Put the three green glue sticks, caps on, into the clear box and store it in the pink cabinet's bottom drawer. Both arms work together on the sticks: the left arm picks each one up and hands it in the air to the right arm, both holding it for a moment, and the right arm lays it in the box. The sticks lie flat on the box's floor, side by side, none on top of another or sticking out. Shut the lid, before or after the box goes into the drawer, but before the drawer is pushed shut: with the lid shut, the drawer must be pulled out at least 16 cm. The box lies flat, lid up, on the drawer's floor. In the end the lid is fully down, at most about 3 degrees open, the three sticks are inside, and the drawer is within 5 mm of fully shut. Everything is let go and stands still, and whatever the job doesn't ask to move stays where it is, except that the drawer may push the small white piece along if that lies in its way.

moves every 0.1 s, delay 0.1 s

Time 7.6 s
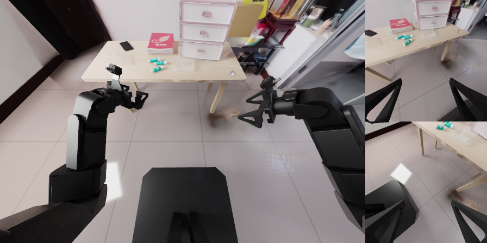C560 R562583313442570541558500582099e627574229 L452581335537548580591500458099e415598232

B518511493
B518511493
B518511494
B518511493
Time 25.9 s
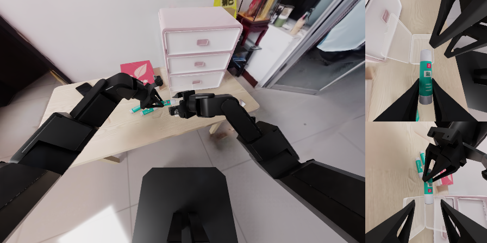C560 R490587329431553549486423563054e585586273 L476593333562577515524500403024e396570269

L500502499
L500502499
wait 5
R493504503500500498500
R486507508500499496500
R481508510500498497500
R484509511500499497500
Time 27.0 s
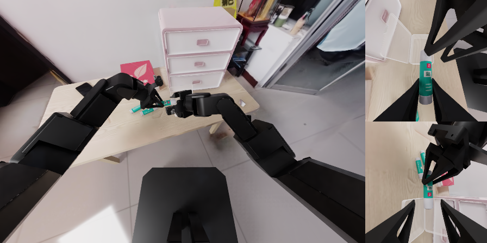C560 R487588331432554549484424562054e583586275 L476594333562577515524500403024e396570270

R488513509
R489512508
R494507504 Le497496502
R499503502 Le497496502
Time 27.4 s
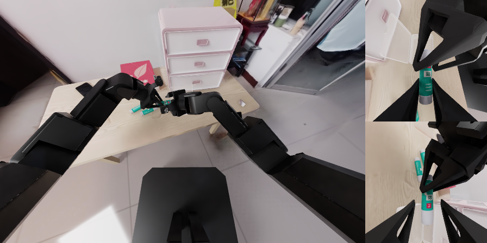C560 R481592334433556548481424562054e578585279 L476594333562577515523500403024e396570270

R501500501501500500461
R500500501501500500461 L496496503
R501501500500500500474 L497497503
R502499501500500500492
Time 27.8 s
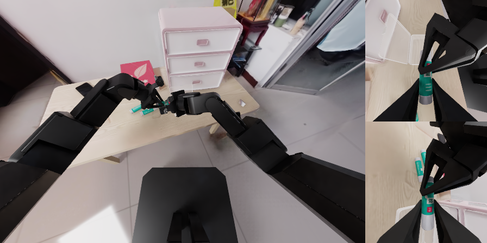C560 R480593334433556548481424562025e578585279 L476594333562577514523499403024e396569270

R502499501500500500492
R501499501501500500492
hold
hold
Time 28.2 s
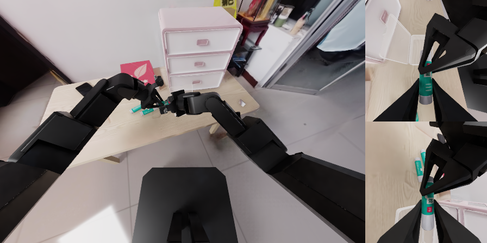C560 R480593334433556548481424562024e578585279 L476594333563577515523499403024e396569270

hold
hold
L499501499500501501532
L499501499500501501532
L500500500500500500524
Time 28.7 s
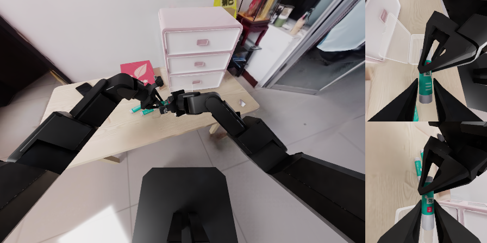C560 R480592335432556548481424562024e578585279 L476594333562577514523500403041e396569270

L504499500500500499505
L504499500
L503500500
L502500500
R510502503493500499490 L494492499
R519503505487501499490 L487484497
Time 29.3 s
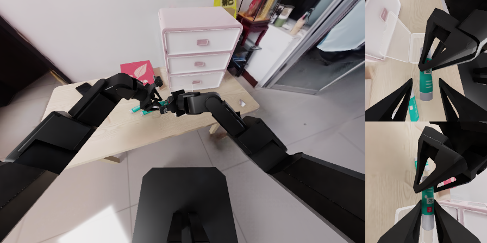C560 R480593334432557546480425563024e578584280 L475594332562577514523499403054e394568269

R526500513486503499490 L472485500502495501500
R529502515486504498490 L461489502502491502500
R524503513488503498490 L463494501501491501500
R522504511487503499490 L466504499500490500500
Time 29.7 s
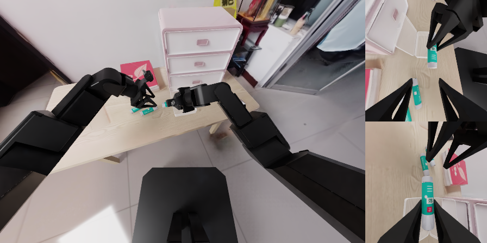C560 R489593335434567535478439576024e580582281 L466588333561577519529500404054e389564266

R524505510486502499490 L465509500500488500500
R524504511488503499490 L465511500499489501500
R524508511488503498490 L471516499499491501500
R520512509488502499490e514486509 L478519501500493501500
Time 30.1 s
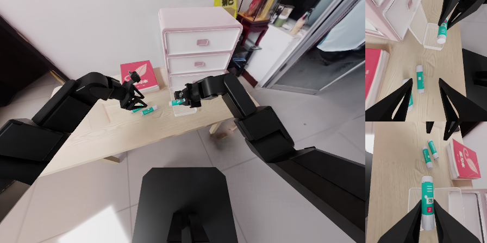C560 R496594338436573524478453585024e583579284 L454590334558577527542500409054e384563258

R518513509489502499490e515485509 L482523499498494500500
R518513506491502497490 L481521500498494501500
R508510501494501498490 L484514500499495501500
R502511498496500499490 L489512499499497501500
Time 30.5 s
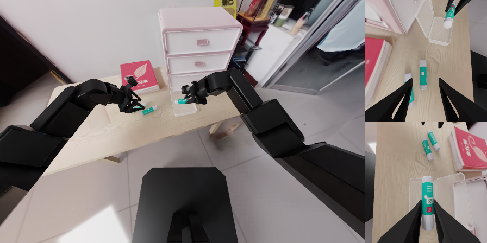C560 R503597341438576517481464591024e587575286 L450596334557576531548500412054e383564254

R500511498e505495502 L492512499
R501512499e506495503 L493513499
R505514500 L494513498
R504511501498500499490 L494513499
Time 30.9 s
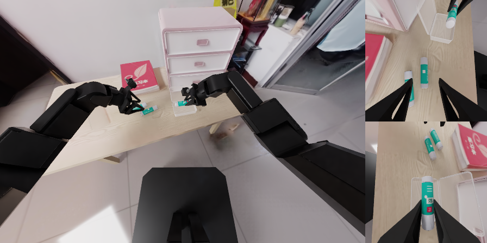C560 R503600340437576515480465592024e588573287 L449598334556576532548501413054e383564253

R501511499 L494514498
R502512499 L495514498
R500509498 L496511498
R500507497e502498501 L498508499
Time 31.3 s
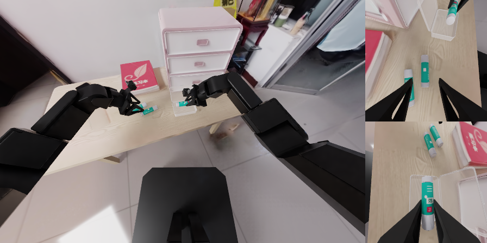C560 R504602342437577515480466592024e588573287 L447600334555577532549501413054e383565253

R500506497e502498502 L499506499
R501505497 L499506499
L499505499
L498506499
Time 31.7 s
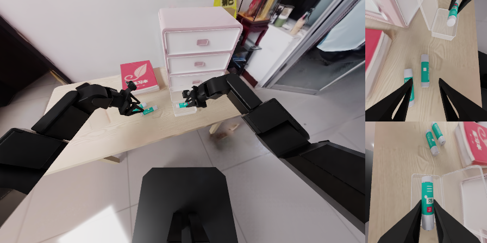C560 R504604341438577514479467592024e589573287 L447601335555577532549501413054e383565253

L499505498
L499504499
hold
hold
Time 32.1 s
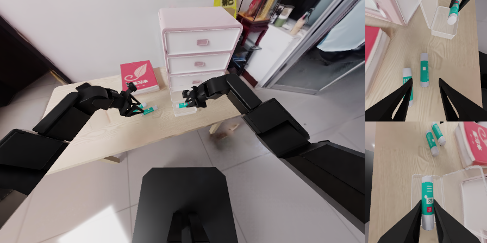C560 R504604341438577514479467592024e589573287 L447602334555577531549500413054e383565252

hold
hold
R499506504 L503507503500499500480
R497511508499500499490 L506514507500499500480
R497515511500500497490 L509518507499500499489
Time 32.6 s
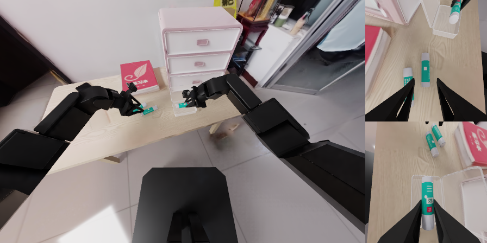C560 R504605341438577513480467592024e589573287 L447603335554577533550501414039e384566253

R492513510 L508519506
R490512508500499499490 L504518504
R492512509 L504516502
R494510508 L504514501
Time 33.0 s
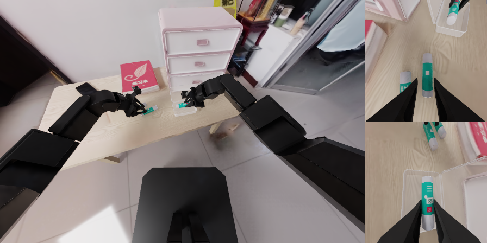C560 R503610345439578513479468592024e586571290 L449610337555577533551500414033e387570254

R495509508 L504514500
R496506504e496495507 L504509499
R497503501e498496505 L503505498
R497501499 L502502498
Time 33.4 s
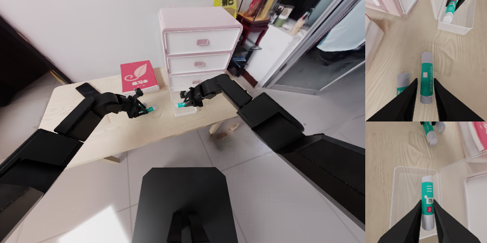C560 R502612348440579514479468592024e585570292 L449613338555577533551501414033e389571255

R498500499 L502502498
R498500499500499499514 L502502498499501500482
R498500499500499499507 L501502499499500500482
R498500500500500500505 L500501500500500500489
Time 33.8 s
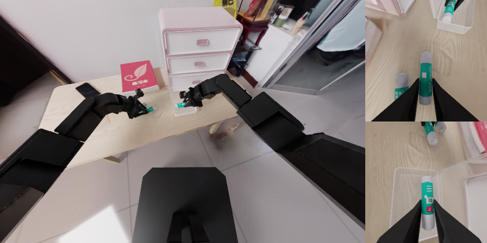C560 R502612348440579513478468592025e584569293 L450614338555577533551500414026e389571255

L500501500500500500492
R500502498 L500501500500500500492
R500502499 L500501500500500500492
hold
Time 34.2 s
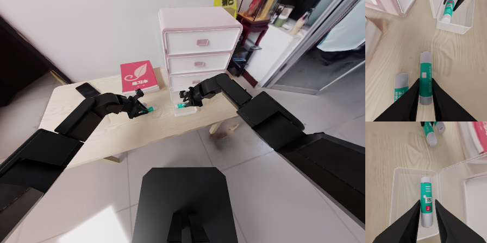C560 R502612348440579514478468592031e584569293 L450614338555577532551500414024e389571255

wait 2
R500492497 L500491500
R500482494 L500480500
R497472490505499502525 L508467498501504500490
R494466487509499504525 L515454499504507500490
